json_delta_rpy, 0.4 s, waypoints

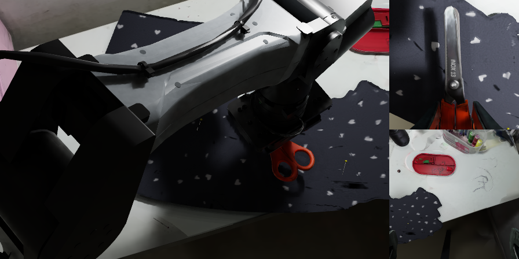R 279 -271 312, 47 1 -88, 3 -100 0, 98. L 256 -29 55, -3 3 -100, 56 -83 -4, 28. Camera -1 3 708, 38 10 -92, 3 -100 -9

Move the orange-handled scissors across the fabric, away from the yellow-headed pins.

{"right": {"position": {"x": -0.1, "y": 0.0, "z": 0.0}}, "left": {"position": {"x": 3.5, "y": -0.7, "z": 12.0}, "rotation": {"roll": -1.0, "pitch": -1.1, "yaw": 0.0}, "grip": 0.24}}
